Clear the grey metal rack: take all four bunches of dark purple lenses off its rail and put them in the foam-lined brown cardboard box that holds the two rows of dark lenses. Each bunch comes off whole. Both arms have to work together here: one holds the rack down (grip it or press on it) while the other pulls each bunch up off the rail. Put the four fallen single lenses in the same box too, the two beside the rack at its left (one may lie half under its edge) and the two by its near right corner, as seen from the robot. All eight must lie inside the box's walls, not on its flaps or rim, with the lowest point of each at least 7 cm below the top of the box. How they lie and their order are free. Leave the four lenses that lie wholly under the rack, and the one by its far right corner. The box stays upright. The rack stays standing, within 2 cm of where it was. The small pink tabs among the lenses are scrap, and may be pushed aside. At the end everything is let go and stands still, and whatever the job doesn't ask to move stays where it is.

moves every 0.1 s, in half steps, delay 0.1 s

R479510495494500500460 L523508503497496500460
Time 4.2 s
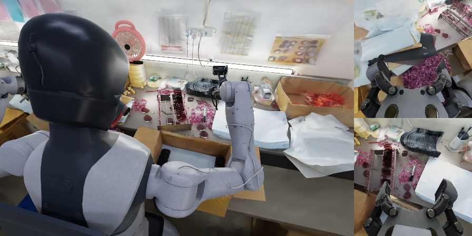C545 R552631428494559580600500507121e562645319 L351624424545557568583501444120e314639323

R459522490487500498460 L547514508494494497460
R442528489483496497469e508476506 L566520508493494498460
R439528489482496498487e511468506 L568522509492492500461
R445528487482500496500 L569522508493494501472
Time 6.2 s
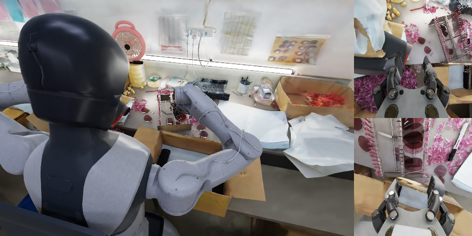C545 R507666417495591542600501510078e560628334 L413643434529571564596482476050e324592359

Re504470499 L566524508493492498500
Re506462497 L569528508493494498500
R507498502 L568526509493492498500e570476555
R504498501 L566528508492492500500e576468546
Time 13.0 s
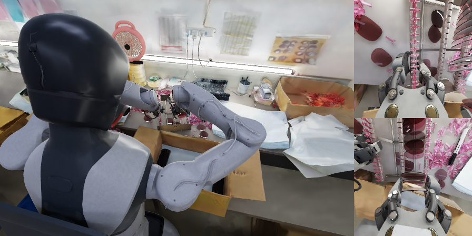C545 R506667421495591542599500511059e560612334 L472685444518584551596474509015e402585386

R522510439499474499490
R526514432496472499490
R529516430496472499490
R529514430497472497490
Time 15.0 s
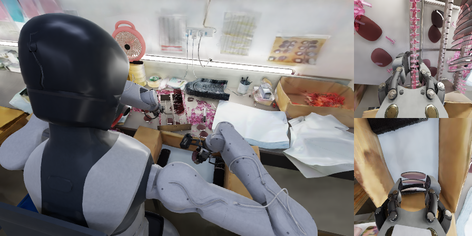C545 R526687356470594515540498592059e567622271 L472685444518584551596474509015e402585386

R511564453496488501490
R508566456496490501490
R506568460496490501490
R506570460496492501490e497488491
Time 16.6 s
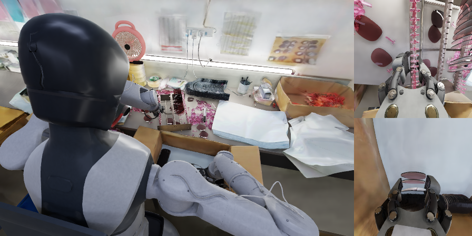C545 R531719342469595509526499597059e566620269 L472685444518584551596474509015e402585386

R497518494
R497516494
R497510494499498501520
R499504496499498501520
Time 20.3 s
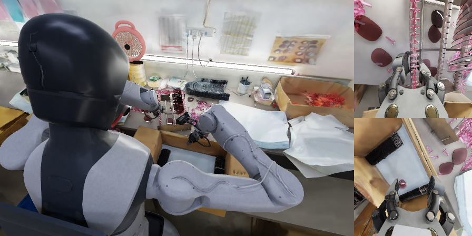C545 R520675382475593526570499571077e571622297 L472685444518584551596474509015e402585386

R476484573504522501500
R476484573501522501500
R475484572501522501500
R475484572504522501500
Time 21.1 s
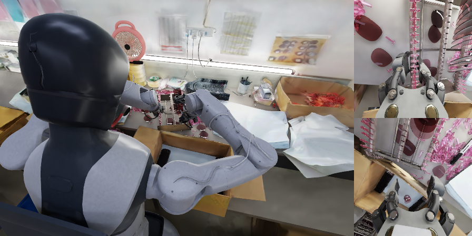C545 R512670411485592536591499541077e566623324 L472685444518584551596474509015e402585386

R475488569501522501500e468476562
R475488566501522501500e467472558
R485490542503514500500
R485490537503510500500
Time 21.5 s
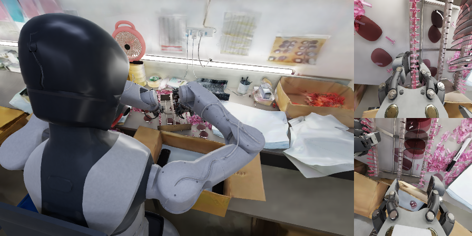C545 R508668424490591540597500525077e559620336 L472685444518584551596474509015e402585386

R488492537500514500500
R485490539501512501500
R487492530501508501500e481478524
R490494524500508500500e484476518
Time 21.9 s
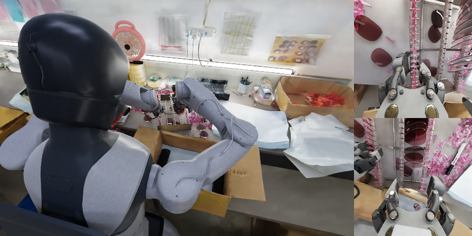C545 R506667431492591541599501517077e555618341 L472685444518584551596474509015e402585386

R495494521501508499500
R493494518
R494496514500504500500
R494496514500506500500
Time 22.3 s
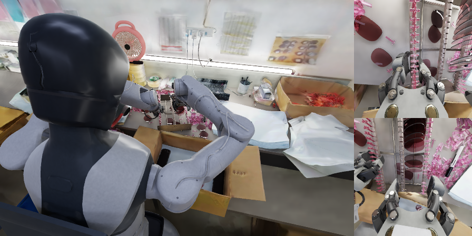C545 R505667435495591542599500512077e553616344 L472685444518584551596474509015e402585386

R493496515
R493496513500504500500e490480510
R496496507e494480506
R500494503
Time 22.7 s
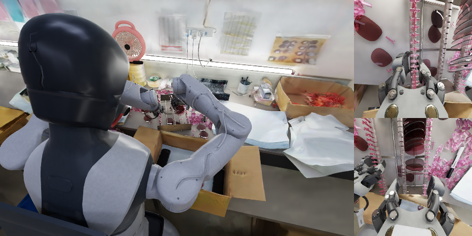C545 R504667437496591541600501510077e551614346 L472685444518584551596474509015e402585386

R499496501
hold
hold
R497516514
R498534527
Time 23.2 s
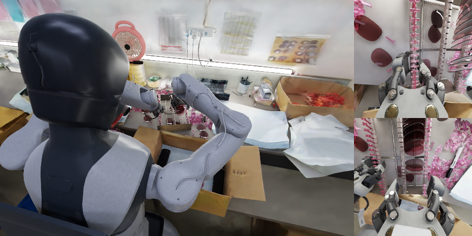C545 R504666438496590542600500509077e550614347 L472685444518584551596474509015e402585386

R498552527
R495556524
R496552515
R497546508
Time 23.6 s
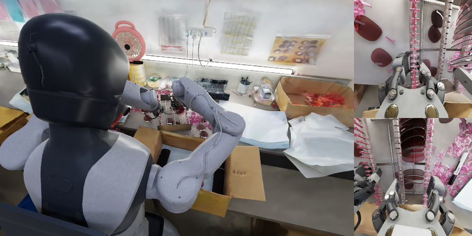C545 R504676443496591542600500509077e548618349 L472685444518584551596474509015e402585386

R499526501500498500460
R499510499500498500460
R499502499500500500460
R497502500500500500460
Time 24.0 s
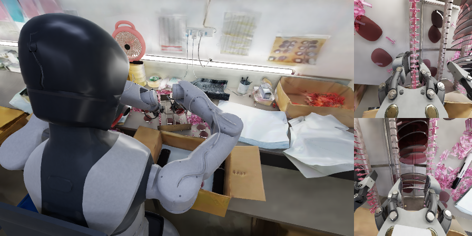C545 R504679444496591542600500510058e547619350 L472685444518584551596474509015e402585386

R499502499500500500460
R499502499500500500460
R497484497
R497468497
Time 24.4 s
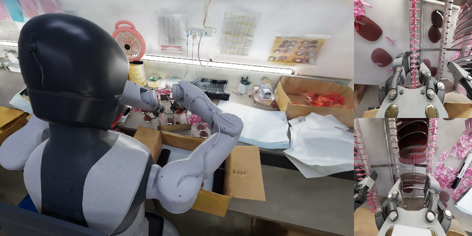C545 R504679444496590542600500509058e547619350 L472685444518584551596474509015e402585386

R497452494
R499446493
R500450492
R500456489
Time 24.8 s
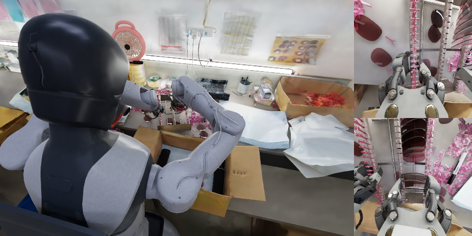C545 R504670442496591542600500509058e548616349 L472685444518584551596474509015e402585386

R499474493
R499486499
R500496500
hold
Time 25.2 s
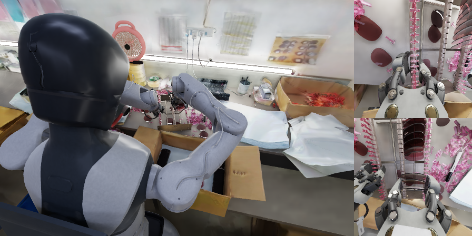C545 R504667441496591542600500509058e550614347 L472685444518584551596474509015e402585386

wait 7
R502502473500490500490
R505506448501482501490
R509508432501478501490
R511510428501478501490
R509510427501478501490
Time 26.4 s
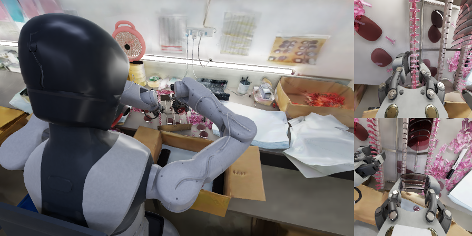C545 R505668429489590542597500525058e557615339 L472685444518584551596474509015e402585386

R511510428501476501490
R511510428501476501490
R511510428503478503490
R509512427501478504490
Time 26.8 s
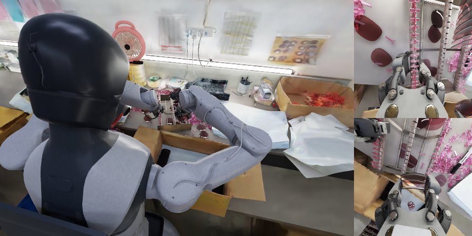C545 R506670415481589540591501542058e565617326 L472685444518584551596474509015e402585386

R509512427500478503490
R511510428501478501490
R509510427501478501490
R511510428501478501490
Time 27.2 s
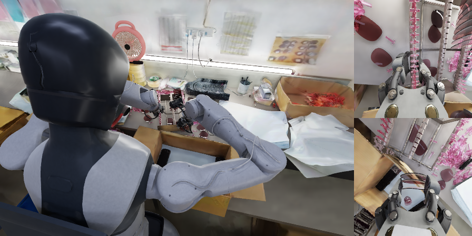C545 R507672400473589537582502557058e569618312 L472685444518584551596474509015e402585386

R511512428501478501490
R511512428501478501490
R509514427501478501490
R509514427501480501490
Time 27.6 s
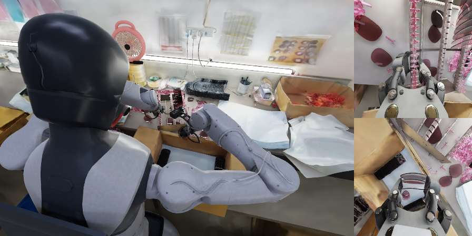C545 R509673386466588533571501571058e571620298 L472685444518584551596474509015e402585386

R509514424500480503490
R508518425500478503490
R509522427501478501490
R508528428499480501490
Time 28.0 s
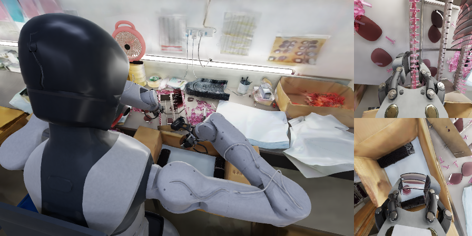C545 R510676371459587528557500582058e570620283 L472685444518584551596474509015e402585386

R508532431499480501490
R507540435500480503490
R505546436500482503490
R505554442497484503490
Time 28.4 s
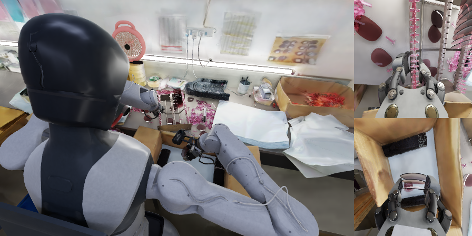C545 R512683359455587522544499590058e567621272 L472685444518584551596474509015e402585386

R502560451497484503490
R501568460497486503490
R500572466497490503490e500488500
R500574472497490503490e506488511
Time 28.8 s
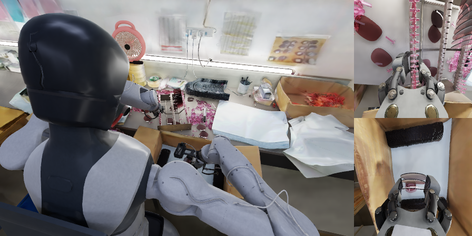C545 R513695351452586518534499594058e566620268 L472685444518584551596474509015e402585386

R499574473496490501490
R496576476497492503490
R495570477497492503490
R496548482496494501490
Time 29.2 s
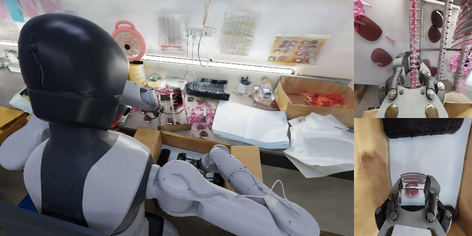C545 R513707348451586516528499596058e567619271 L472685444518584551596474509015e402585386

R496538487
R497538491499496501490
R497538489
R497532491
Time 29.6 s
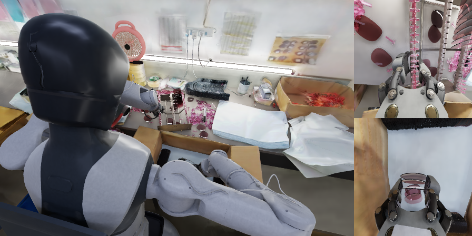C545 R513716347451586513526500597058e568621274 L472685444518584551596474509015e402585386

R496520493
R497516494
R497516497
R497518494
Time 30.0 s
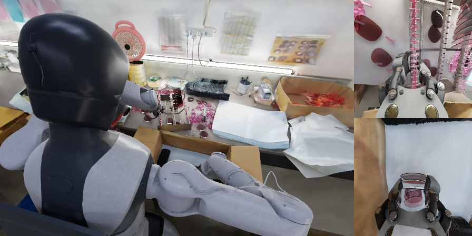C545 R513719346451586513526500597058e569621277 L472685444518584551596474509015e402585386

R496518496
R496518496
R496518496
R497510494500498500520
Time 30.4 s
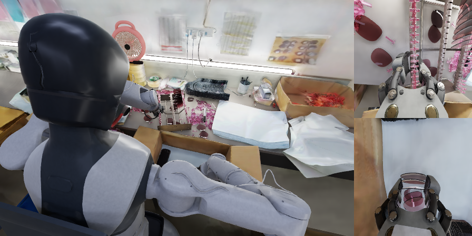C545 R513722346450586513525500597058e569622278 L472685444518584551596474509015e402585386

R497504494500498500520
R500504494499500501518
R497504494499500501505
R499504496
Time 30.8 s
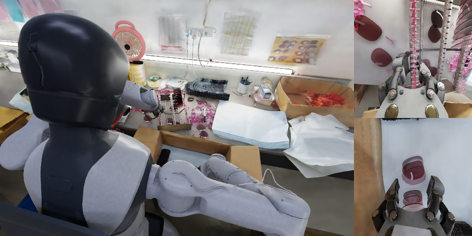C545 R513723346450586513525500597077e569622279 L472685444518584551596474509015e402585386

R499502496
R499502496
R499502496
R499502496
R499502496
R497502497
hold
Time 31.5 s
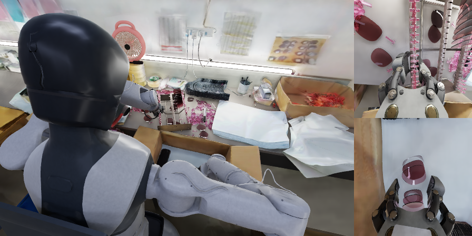C545 R513723346450586513525500597077e569622278 L472685444518584551596474509015e402585386

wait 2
R499476499
R499452499
R503432511
R504426516504504499500
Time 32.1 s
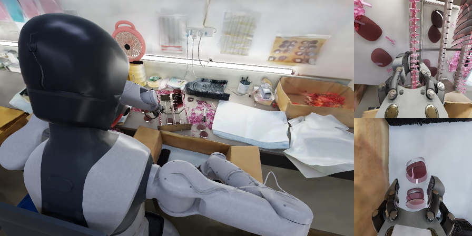C545 R512715345450586511524502597077e568621275 L472685444518584551596474509015e402585386

R501416533504508499500
R499410545503512500500
R499406557504512499500
R501406558506514497500
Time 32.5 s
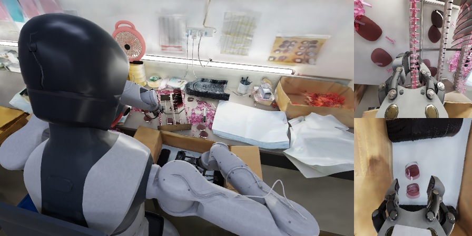C545 R512701350450586514531503595077e567620271 L472685444518584551596474509015e402585386

R498414561506514497500
R496426562504514499500
R495440566504514499500
R496448568503516497500
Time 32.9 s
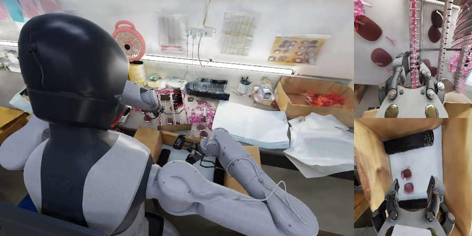C545 R511684362453586521543502590077e569620277 L472685444518584551596474509015e402585386

R495456569501516499500
R493462573504518499500
R493470573504518499500
R491474573503518500500
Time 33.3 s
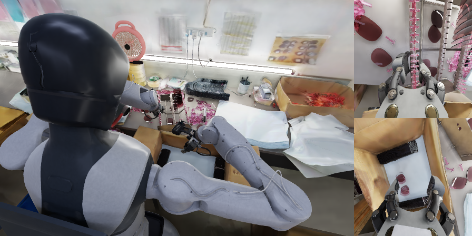C545 R510678376457586527555501583077e571621288 L472685444518584551596474509015e402585386

R492478575501520499500
R491480576501520499500
R491482576501518501500
R491484576501518501500e493516568
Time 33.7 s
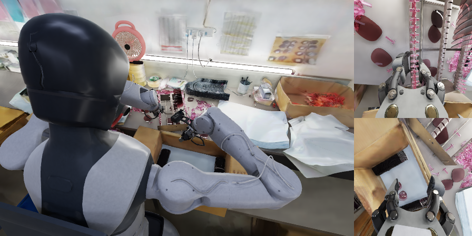C545 R509675390462586533567501574077e571621301 L472685444518584551596474509015e402585386

R491486576501520499500e489518569
R486490575500520500500
R488490573500520500500
R491486576503520500500
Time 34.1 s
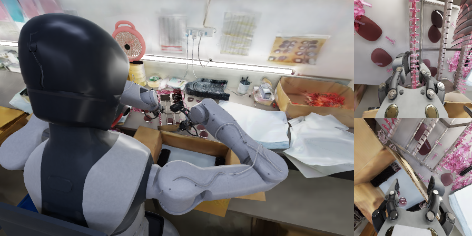C545 R508673403467587538577501564077e569623313 L472685444518584551596474509015e402585386

R489484578503520500500
R488484576501520501500
R488484576500520500500
R491484576501520499500
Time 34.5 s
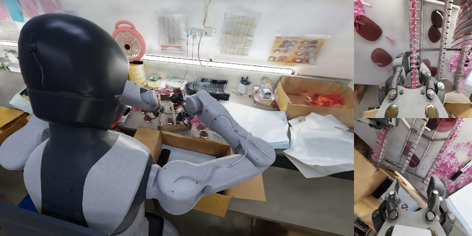C545 R507672418474587542586501551077e565623325 L472685444518584551596474509015e402585386

R488484576503520500500
R489488575500520500500
R489488575500520500500
R489488575501520499500
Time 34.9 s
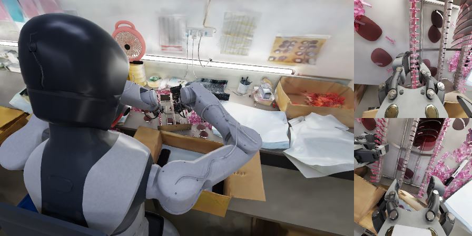C545 R505669433481587546593501538077e558623337 L472685444518584551596474509015e402585386

R488488573501520499500
R488488571500520500500
R491492545500512500500
R492492538500510500500
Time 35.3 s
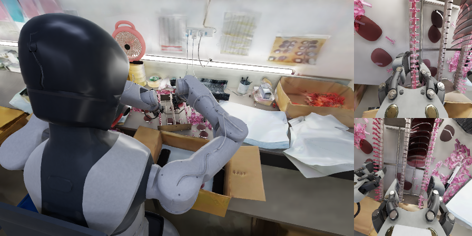C545 R503667447488587549597501524077e549621348 L472685444518584551596474509015e402585386

R498494541500512500500
R495492541500512500500
R494494531501508499500
R497494525501506499500
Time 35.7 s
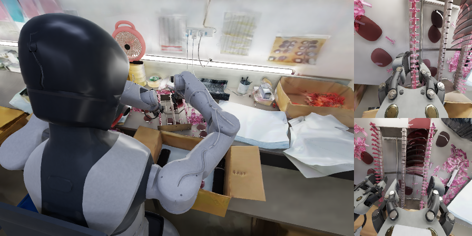C545 R503667454491587549599500517077e543620353 L472685444518584551596474509015e402585386

R498494521500506500500
R500494520500506500500
R498494518500506500500
R497496517
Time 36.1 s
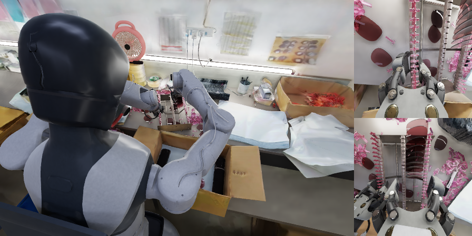C545 R503666457493587549599501513077e540619356 L472685444518584551596474509015e402585386

R498496516501504499500
R498496516501504499500
R500496511
R500496506
